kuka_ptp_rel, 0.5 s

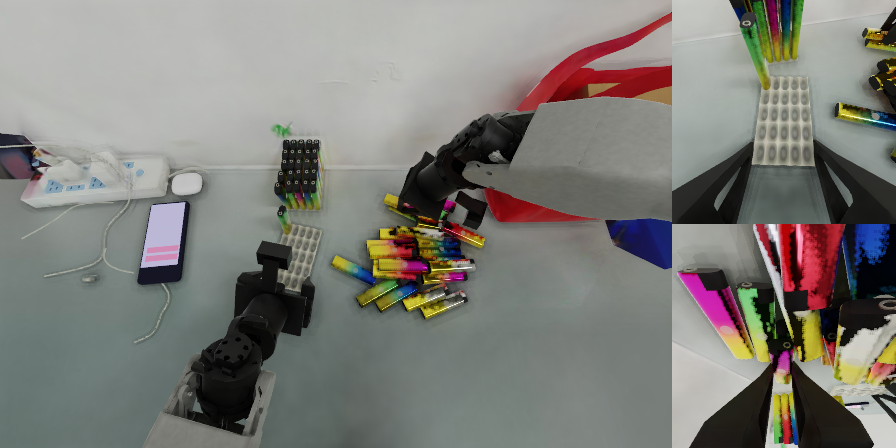R joints -63 -39 99 86 124 43 -12, 570 -77 23, 15 30 -94, -89 45 1, 21. L joints -25 8 -11 -113 2 41 -2, 429 136 13, 70 -14 -70, -22 -98 -2, 69. Camera 287 50 532, 43 0 -90, -1 -100 -1

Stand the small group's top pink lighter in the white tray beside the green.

R: PTP_REL {A1 2.71, A2 -3.90, A3 -5.21, A4 5.95, A5 -5.83, A6 -5.44, A7 1.17}
R: GRIP(10.2)
L: GRIP(65.2)
